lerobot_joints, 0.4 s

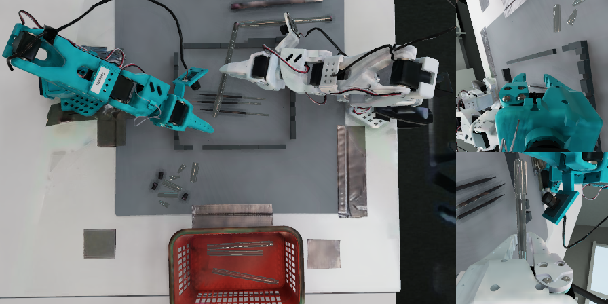R joints 9 -27 79 -25 -4, 26 5 70, 10 89 -45, 16 43 89, 8. L joints 28 -54 79 17 7, -70 38 60, -26 -68 -69, 16 68 -72, 23. Camera -117 -19 865, 1 2 -100, 5 -100 -2
{"right_j1.pos": 9.5, "right_j2.pos": -26.9, "right_j3.pos": 78.7, "right_j4.pos": -25.0, "right_j5.pos": -3.6, "right_grip.pos": 7, "left_j1.pos": 27.5, "left_j2.pos": -53.8, "left_j3.pos": 79.1, "left_j4.pos": 17.1, "left_j5.pos": 6.8, "left_grip.pos": 20}

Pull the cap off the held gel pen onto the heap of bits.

{"right_j1.pos": 11.2, "right_j2.pos": -15.4, "right_j3.pos": 78.1, "right_j4.pos": -40.1, "right_j5.pos": 2.7, "right_grip.pos": 0, "left_j1.pos": 24.7, "left_j2.pos": -48.4, "left_j3.pos": 78.2, "left_j4.pos": 11.3, "left_j5.pos": 6.6, "left_grip.pos": 21}
